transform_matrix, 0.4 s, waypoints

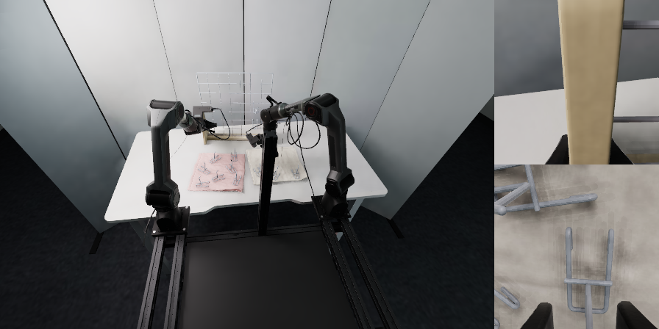R 279 -108 60, -13 -3 -99, 97 19 -13, 30. L 527 199 110, 86 -12 -49, -13 -99 1, 11. Camera -487 81 780, 71 -8 -70, -11 -99 0
right matrix: -0.190 0.974 -0.125 0.279 0.982 0.188 -0.030 -0.108 -0.006 -0.129 -0.992 0.060; gripper: 0.030
left matrix: 0.490 -0.126 0.862 0.527 -0.051 -0.992 -0.116 0.199 0.870 0.013 -0.493 0.110; gripper: 0.011

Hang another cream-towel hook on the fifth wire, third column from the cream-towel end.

right matrix: -0.174 0.978 -0.119 0.279 0.985 0.173 -0.016 -0.108 0.005 -0.120 -0.993 0.050; gripper: 0.000
left matrix: 0.490 -0.132 0.862 0.526 -0.057 -0.991 -0.119 0.197 0.870 0.009 -0.493 0.109; gripper: 0.000
